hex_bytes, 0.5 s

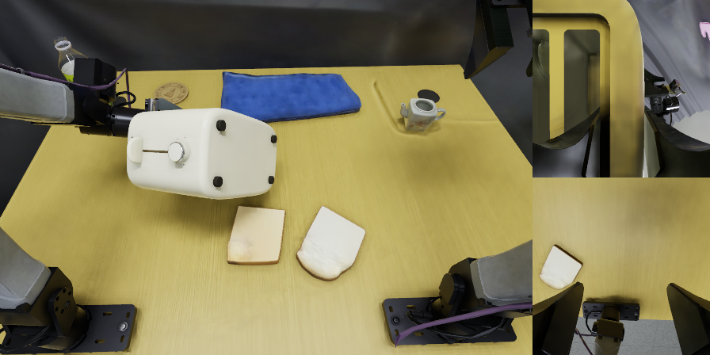R 330 241 363, -4 90 44, 100 2 6, 87. L -140 402 404, 93 33 18, 6 -61 79, 36. Camera 557, 0 82 58, 100 0 0

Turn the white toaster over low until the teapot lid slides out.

8008008008008008000008667C08118327F25AAFFF
